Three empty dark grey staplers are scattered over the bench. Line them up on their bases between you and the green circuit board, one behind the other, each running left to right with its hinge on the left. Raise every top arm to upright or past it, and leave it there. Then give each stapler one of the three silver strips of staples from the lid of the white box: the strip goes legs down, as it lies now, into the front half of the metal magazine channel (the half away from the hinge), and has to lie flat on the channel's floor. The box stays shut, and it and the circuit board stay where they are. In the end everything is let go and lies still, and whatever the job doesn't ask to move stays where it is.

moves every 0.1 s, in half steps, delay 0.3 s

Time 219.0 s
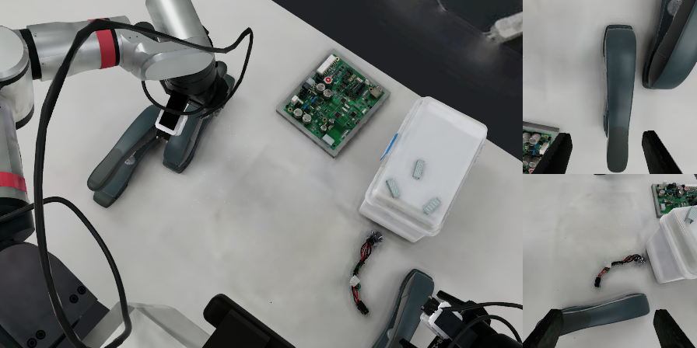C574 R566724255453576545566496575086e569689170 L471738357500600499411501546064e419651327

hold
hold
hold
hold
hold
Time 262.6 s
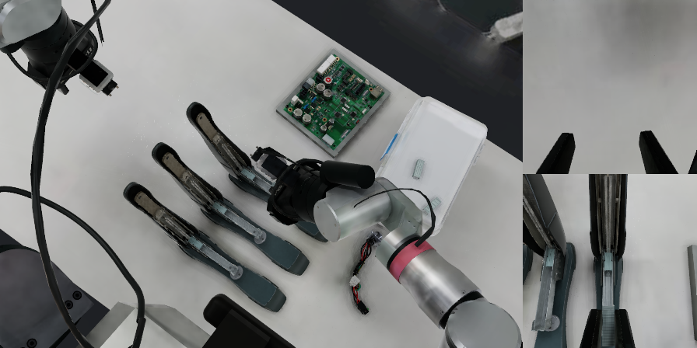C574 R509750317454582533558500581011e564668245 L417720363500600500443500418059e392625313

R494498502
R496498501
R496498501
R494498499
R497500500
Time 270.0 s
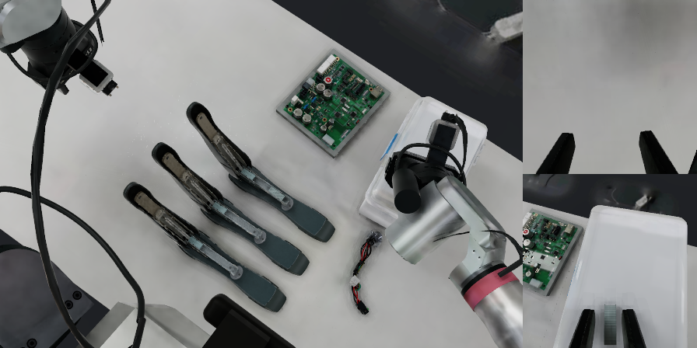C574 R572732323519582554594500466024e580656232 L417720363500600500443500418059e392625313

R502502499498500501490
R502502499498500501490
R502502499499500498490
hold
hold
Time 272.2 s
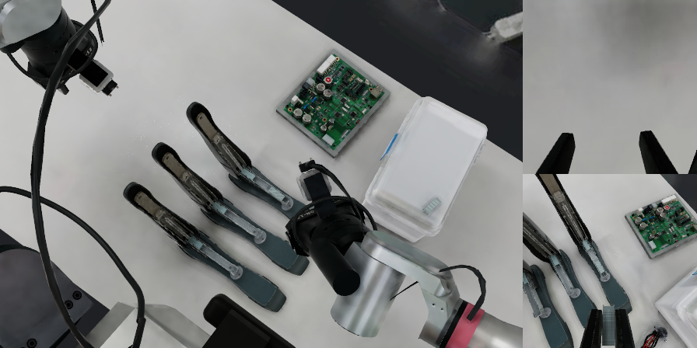C574 R520723299476582552591500542010e583651229 L417720363500600500443500418059e392625313

R404560458501462502490
R404560458500460500490
R408558461500462500490
R438556476501476502490
R467556489501488502490
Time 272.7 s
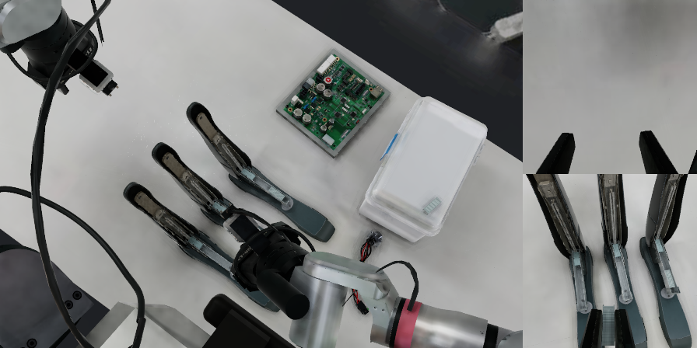C574 R494738287459582539569500572010e575662237 L417720363500600500443500418059e392625313

R490546500
R496534501
R501516504
R498504504
R496496505
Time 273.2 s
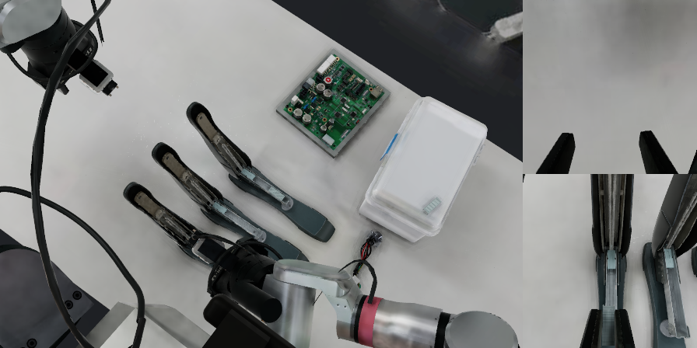C574 R483752282453582532557501582010e567671241 L417720363500600500443500418059e392625313

R498496504
R498496504
R498496504
R498496504
R500496503
hold
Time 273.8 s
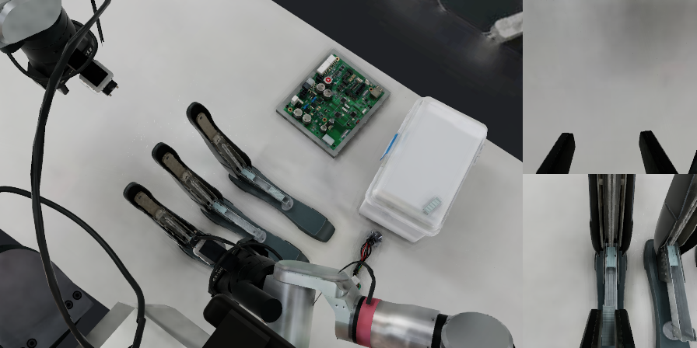C574 R483754282453582532557500582010e566673241 L417720363500600500443500418059e392625313

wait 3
R498504504
R493510507
R492512503
R494514499
R498512497
R498510497e497518490
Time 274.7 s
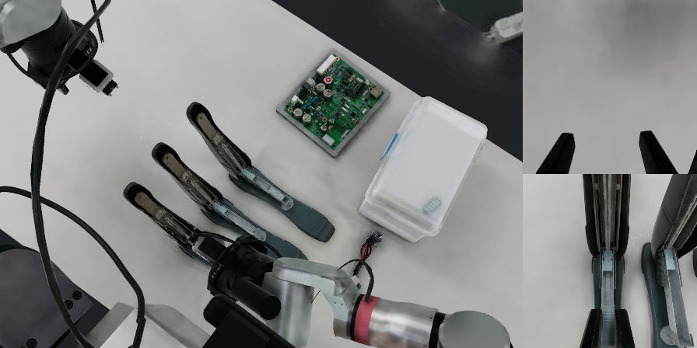C574 R482754283453582533557500582010e565673241 L417720363500600500443500418059e392625313

R498508497e499518488
R499506498
R500506500
R500506500
R499506498
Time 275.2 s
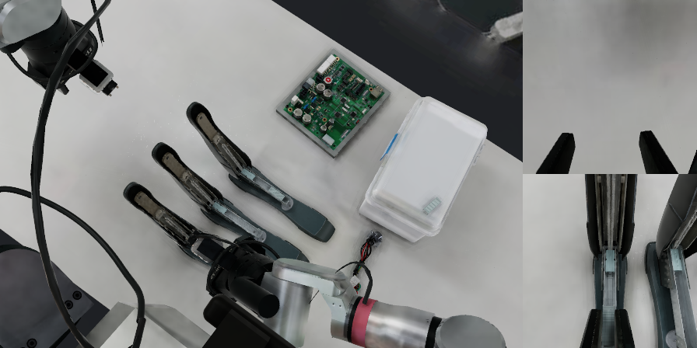C574 R482756283453582533557500582010e565676240 L417720363500600500443500418059e392625313

R498506497
R498506497
R498508497
R498506497
R498506497e497512492
R498506497e497512492
R500500500500500500490
R500500500
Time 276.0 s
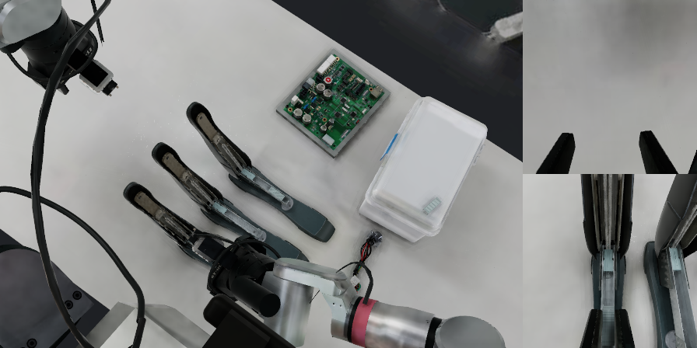C574 R482757283453582533557500582010e565677239 L417720363500600500443500418059e392625313

hold
hold
hold
hold
R500496500
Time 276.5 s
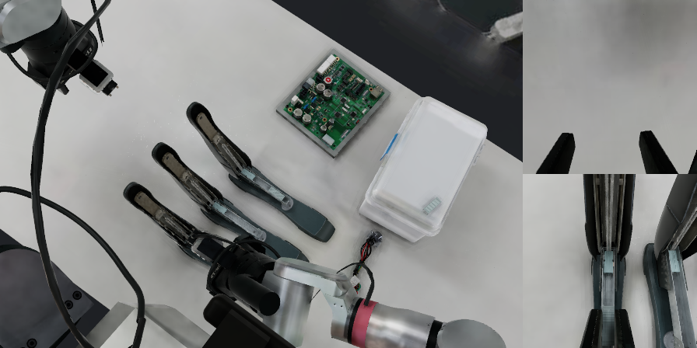C574 R482756284453582533557499582010e565678238 L417720363500600500443500418059e392625313

R500492500
R500490500
R503490500
R503492500
R503494500
hold
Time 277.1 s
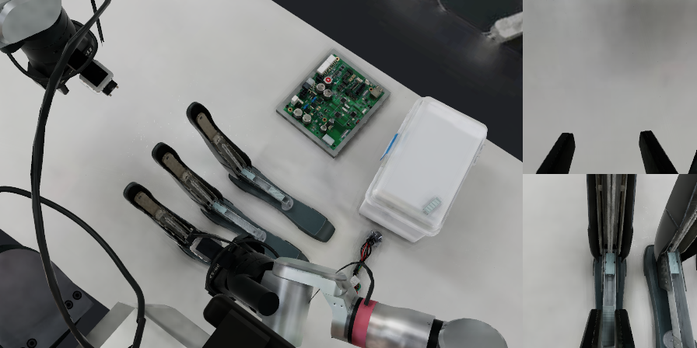C574 R481755283453582533557500582010e565677239 L417720363500600500443500418059e392625313

R503502500
R503502500
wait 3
R503506498
R504510495
R502512496
R499512498
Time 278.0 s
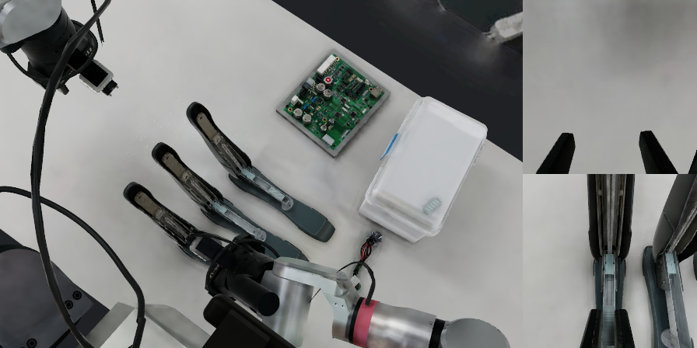C574 R482754283453582533557499582010e565676239 L417720363500600500443500418059e392625313

R499510498
R496506498
R494504499
R493504497
R493506497
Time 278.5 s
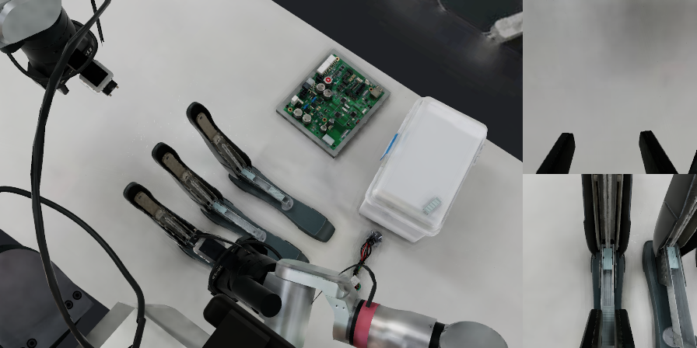C574 R483756283453582533557499582010e565678238 L417720363500600500443500418059e392625313

R495506496
R496504498
R496506498
R495506496
R496508495
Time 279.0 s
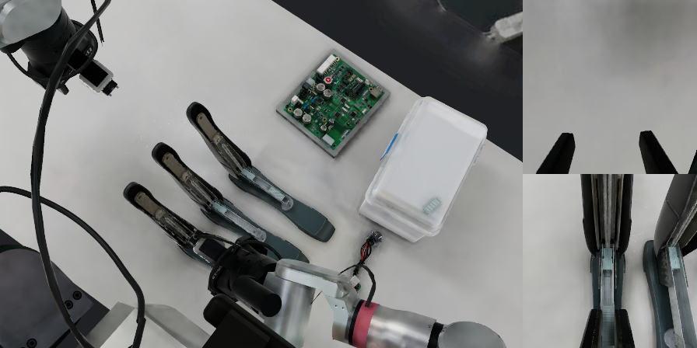C574 R483757283453582534557499582010e565678238 L417720363500600500443500418059e392625313

R496508495
R496506495
R498506497
R498506497
R496506495
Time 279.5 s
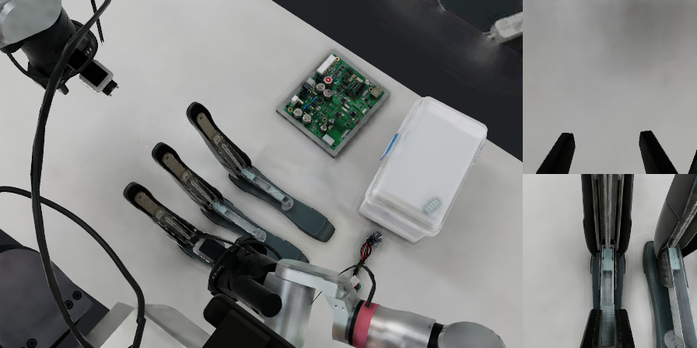C574 R483757283453581534557499582010e565678238 L417720363500600500443500418059e392625313

R496506495
R498506497
R498506497
R496506495
R496506495
R498506497
R498506497
R496506495
R496502495
R498498497
R496496495
R496492495
R496490498
R498490501
R498496501
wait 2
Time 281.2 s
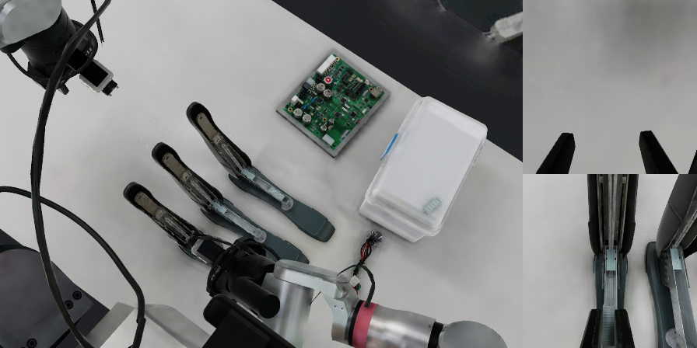C574 R482756283453582533557500582010e565678238 L417720363500600500443500418059e392625313

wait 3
R500504500
R499506498
R498506497
R496506498
R496506498
R495506496
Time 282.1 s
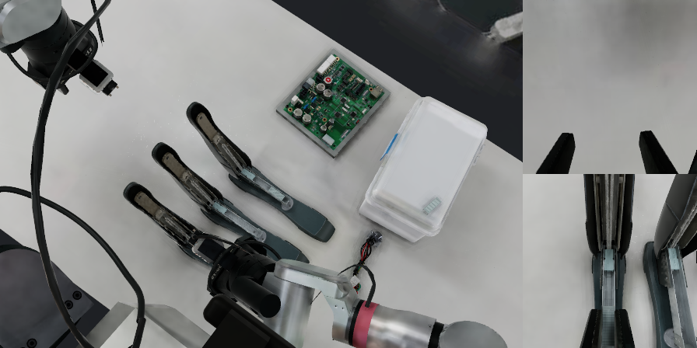C574 R482756283453582533557499582010e565678238 L417720363500600500443500418059e392625313

R495506496
R496504498
R498504497
R498504497
R496504498
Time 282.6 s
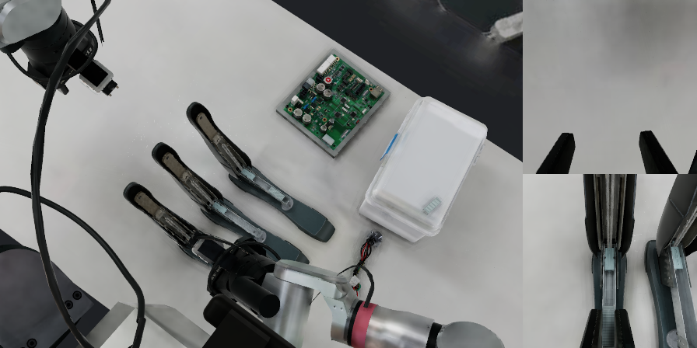C574 R482757283453582533557499582010e565678238 L417720363500600500443500418059e392625313

R496504498
R495502496
R498502497
R498502497
R498502497
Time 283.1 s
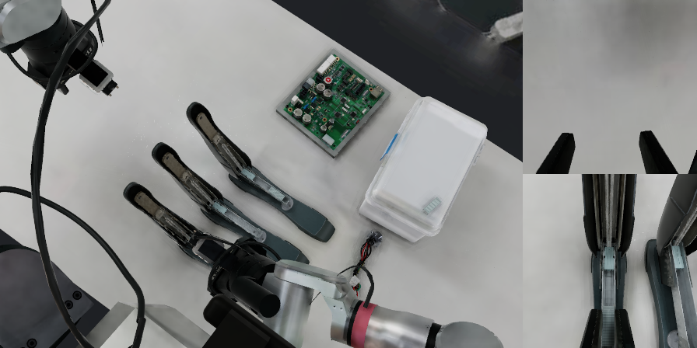C574 R482758283453582534557499582010e565679238 L417720363500600500443500418059e392625313

R498502497
R498502497
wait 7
R498502497500500500514
R498502497500500500510
R498502497500500500507
hold
hold
hold
R502480499
R505458496
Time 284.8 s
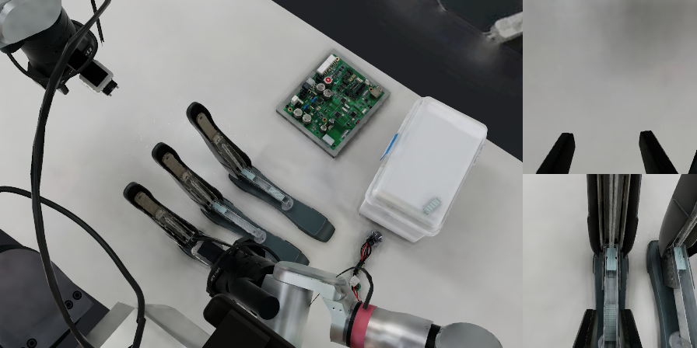C574 R482758283453581534557499582019e565679237 L417720363500600500443500418059e392625313

R533436505501514502500
R560428508500528500500
R592440518502546499500
R607456526502558499500
R619466528500564500500
R614464529501564502500
